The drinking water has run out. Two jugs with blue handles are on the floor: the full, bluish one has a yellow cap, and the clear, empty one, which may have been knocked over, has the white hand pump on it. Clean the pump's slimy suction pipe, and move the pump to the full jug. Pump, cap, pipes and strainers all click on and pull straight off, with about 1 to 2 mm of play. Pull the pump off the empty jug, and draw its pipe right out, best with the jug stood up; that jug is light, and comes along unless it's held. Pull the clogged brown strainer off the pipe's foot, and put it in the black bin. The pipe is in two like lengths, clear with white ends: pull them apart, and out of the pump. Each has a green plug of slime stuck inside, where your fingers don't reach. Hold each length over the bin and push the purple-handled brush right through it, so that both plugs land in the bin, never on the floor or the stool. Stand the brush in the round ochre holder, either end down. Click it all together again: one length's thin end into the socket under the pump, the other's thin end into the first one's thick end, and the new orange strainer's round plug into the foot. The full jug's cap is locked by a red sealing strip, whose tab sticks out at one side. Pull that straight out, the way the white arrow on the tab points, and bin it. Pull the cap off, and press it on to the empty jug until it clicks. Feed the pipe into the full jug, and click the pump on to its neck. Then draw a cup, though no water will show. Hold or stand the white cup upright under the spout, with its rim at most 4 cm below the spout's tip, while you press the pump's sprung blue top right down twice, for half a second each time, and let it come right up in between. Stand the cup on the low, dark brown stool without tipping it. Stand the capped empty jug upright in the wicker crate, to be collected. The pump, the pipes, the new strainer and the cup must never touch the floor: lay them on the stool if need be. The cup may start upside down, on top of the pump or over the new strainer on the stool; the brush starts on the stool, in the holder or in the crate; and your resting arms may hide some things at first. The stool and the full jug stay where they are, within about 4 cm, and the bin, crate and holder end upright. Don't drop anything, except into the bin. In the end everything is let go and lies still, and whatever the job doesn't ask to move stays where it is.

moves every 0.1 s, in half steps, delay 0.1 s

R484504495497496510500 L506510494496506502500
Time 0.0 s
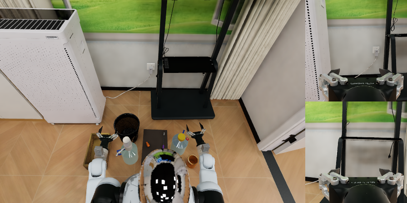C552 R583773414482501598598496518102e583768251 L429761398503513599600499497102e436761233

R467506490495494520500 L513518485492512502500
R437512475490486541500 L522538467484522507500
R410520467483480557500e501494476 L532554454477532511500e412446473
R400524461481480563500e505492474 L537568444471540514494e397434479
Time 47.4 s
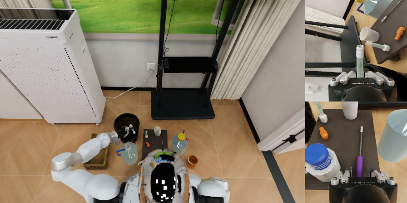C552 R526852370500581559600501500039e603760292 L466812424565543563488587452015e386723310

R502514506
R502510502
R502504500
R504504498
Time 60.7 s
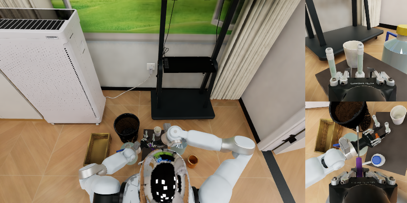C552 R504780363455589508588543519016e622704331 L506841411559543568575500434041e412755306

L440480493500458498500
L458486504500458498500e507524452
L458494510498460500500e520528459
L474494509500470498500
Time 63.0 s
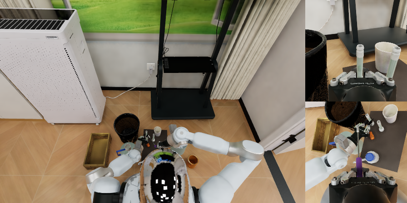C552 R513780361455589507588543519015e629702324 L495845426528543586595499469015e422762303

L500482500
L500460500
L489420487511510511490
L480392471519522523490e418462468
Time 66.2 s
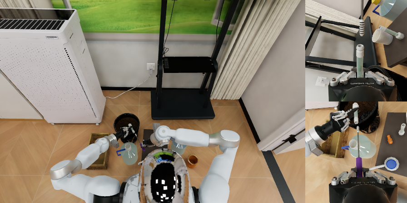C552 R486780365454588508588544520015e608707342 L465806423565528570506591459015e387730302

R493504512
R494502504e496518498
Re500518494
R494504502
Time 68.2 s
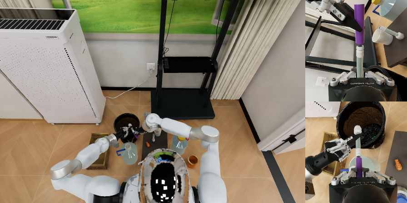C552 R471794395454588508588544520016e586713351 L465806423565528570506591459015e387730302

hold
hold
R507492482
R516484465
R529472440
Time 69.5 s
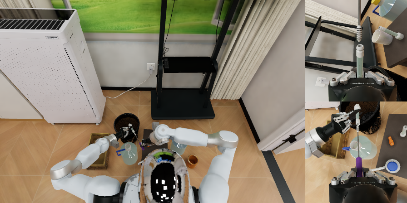C552 R485780365454589508588543521016e609710341 L465806423565528570506591459015e386730302

R544512496493522510490 L495494490492496492490
R588532501483544515490 L489490477483492485490
R616544500475558523490 L484488465475486477490
R638554497469564524490e612530342 L484486455469484474490
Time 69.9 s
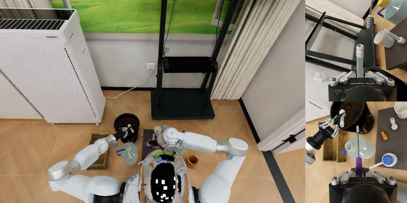C552 R497782365447584512585553497016e621713328 L462805421564529572517585451015e384728299

R640556495467566524490e594518339 L485482449466484472490
R634554495469568526490 L483480449466484470490
R640556497469568524490 L483480449464482468490
R642558496469568524490 L483480449464482470490
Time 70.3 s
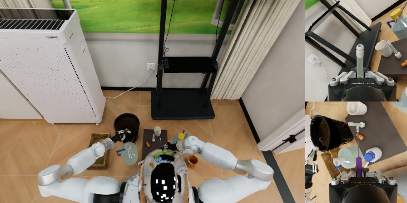C552 R526792365438575523555562443016e639716296 L457801410560534573546560435015e378719292

R646560500469568522490e505562322 L485480447464484470490
R644562494469568524490 L485480449464484470490
R656562496466578530490e395682263 L483480449464484470490
R702576493458594534490e347696254 L485480453468484472490
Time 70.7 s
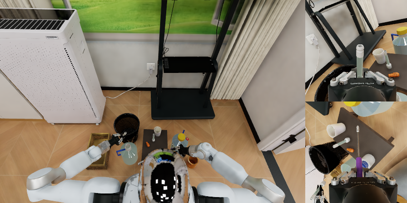C552 R540798368437572531529558424015e639723275 L453798401558539571564533430015e374710286

R746590489452610537490e309688268 L486484455471486474490
R761598478450610535490e307654306 L492488462477490479490
R748598465452604533490e326614363 L491490472481492485490
R674572463467572522490e378568426 L497494478487494489490
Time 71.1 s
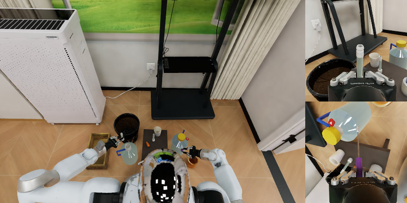C552 R575810370445569547468535412015e616750249 L450795393558543569575505434015e372701282

R585534483485536511490 L497496484492496492490
R528504503496512504490 L501498490496498496490
R510500501e486510503 L502500494
Re486508501 L502502496
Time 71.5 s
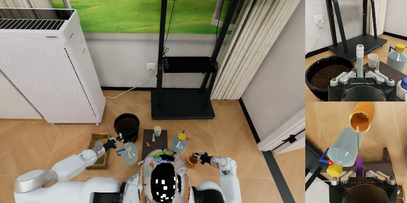C552 R585815367449570550453527416015e604756242 L450794391558543569577500436015e372699281

R502498502
R504498502
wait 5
R500520498502500498490
R500542498504500494490
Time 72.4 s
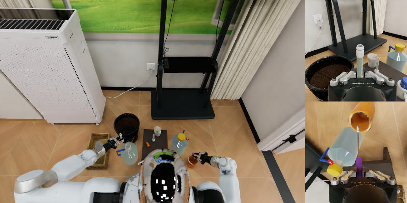C552 R586815368449569551454528416015e602758243 L450794391558543569577500436015e372699281

R494574494504502492490e434532500
R489594491505502490490e418540500
R486596497508502494490
R494594498508502492490
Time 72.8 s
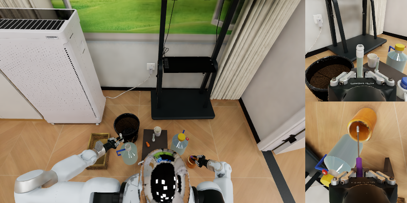C552 R586830367455571554456535418015e592762242 L450794391558543569577500436015e372699281

R492586494506502492490
R488574493504500494490
R492554496502500494490
R494540498502500496490
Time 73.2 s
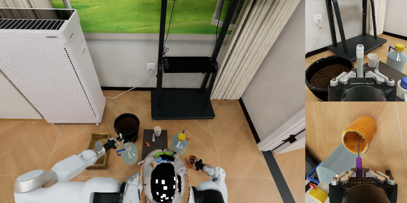C552 R585846367460571558458542419015e588764242 L450794391558543569577500436015e372699281

R494518500502500500529
R496506498500500500529
R505484488500500500523
R513470477500500500507e518482471
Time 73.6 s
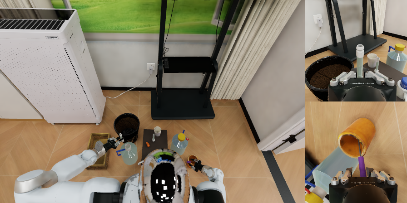C552 R585849366461571558459543420039e588764242 L450794391558543569577500436015e372699281

R526454463502494496500e530472458
R534440456504488492500
R521450485511470483500
R509466514519454473500
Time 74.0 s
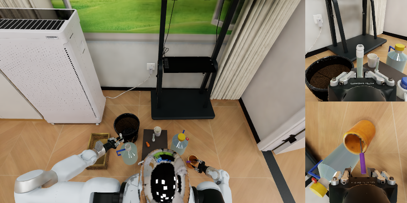C552 R590838360459571557471549418043e594759237 L450794391558543569577500436015e372699281

R498472534522446469500
R494474540524442469500
R494474544524442469500e599456553
R496476544524442467500e611442560
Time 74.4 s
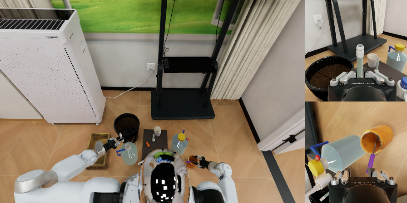C552 R589833367454571553512564424043e606755243 L450794391558543569577500436015e372699281

R496480536522438465500
R490480537520440467500
R496478536522440465500e603400595
R494478538522438467500e583406598
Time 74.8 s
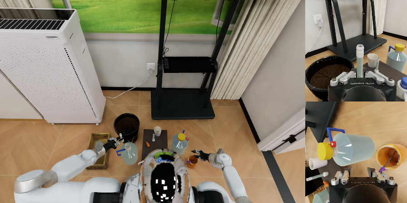C552 R588828375451575545556567451043e627741257 L450794391558543569577500436015e372699281

R498480536522438465500
R496476540522440467500
R494474542522442469500
R498474546524442467500
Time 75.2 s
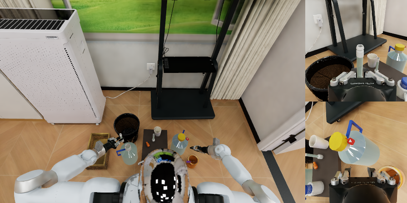C552 R588824382452580536584553494043e638726274 L450794391558543569577500436015e372699281

R498472546524442467500
R494470544524442469500
R496470546524442469500
R494470546524442469500e501470556
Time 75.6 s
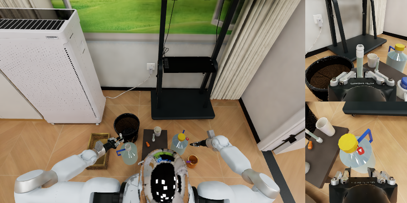C552 R589819392460586531586524546043e640720288 L450794391558543569577500436015e372699281

R488474543521450475500e501470550
R494478534519456477500
R495486522513470483500
R493490512506482492500
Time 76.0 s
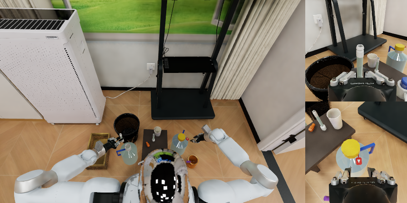C552 R589815399465588531571504570043e640716295 L450794391558543569577500436015e372699281

R492496504502490498500
R494500502
R498504498
R496502496
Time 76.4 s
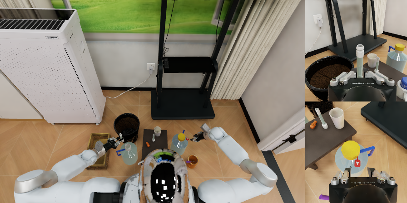C552 R589814400465589530567501574043e640715296 L450794391558543569577500436015e372699281

R496502496
R496502498
R496502498
hold
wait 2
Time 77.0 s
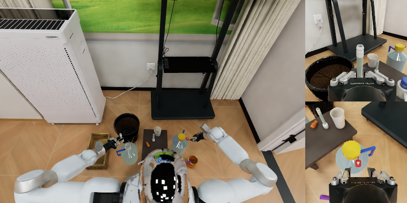C552 R588814400465589530567501575043e639716297 L450794391558543569577500436015e372699281

R492518506
R485536511500502500500
R477556517
R475570517498504498500
R481560513
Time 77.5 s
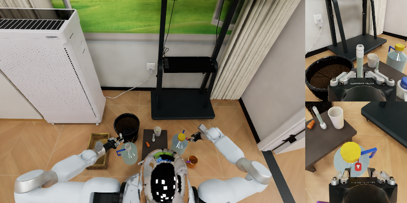C552 R585822404465588531567500574043e636720300 L450794391558543569577500436015e372699281

R486544507
R498524504500502500466
R502512500500502500466e500492508
R504504498500502500476e504486508
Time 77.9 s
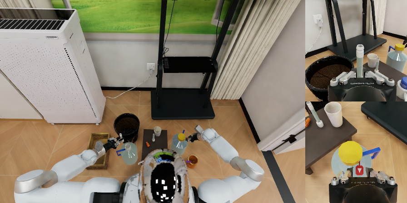C552 R582829405466589531568501573026e633724304 L450794391558543569577500436015e372699281

R506500498500500498490
R506500498500500498490
R506500500500500498490
R512500493
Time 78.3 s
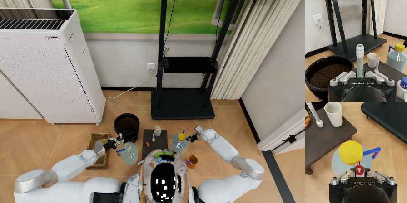C552 R582829405466589531568500573020e633723304 L450794391558543569577500436015e372699281

R517500485
R527502475
R534502470
R546502458
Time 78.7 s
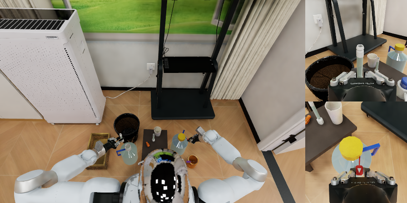C552 R585829402466589531568500574020e635721301 L450794391558543569577500436015e372699281

R555502449
R548482457
R528462468
R503414488
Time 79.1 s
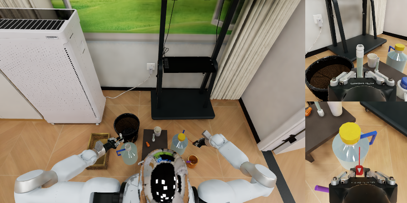C552 R595827394467589531568500573020e640715294 L450794391558543569577500436015e372699281

R496376500
R457372524506498506490
R423394530511498509490
R384440534511496513490
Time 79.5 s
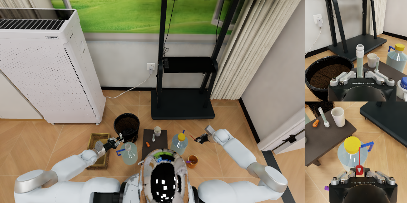C552 R591806394465588532568501573020e643708290 L450794391558543569577500436015e372699281

R368474539513496513490
R354494540513494515490e473538552
R354500534511494515490e469540556
R358500538511494515490
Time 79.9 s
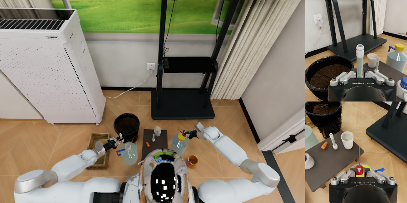C552 R566801402456581539567500574020e640714297 L450794391558543569577500436015e372699281

R354496538511494515490
R360502538511496515490
R360500538511496515490
R360502536509496516490
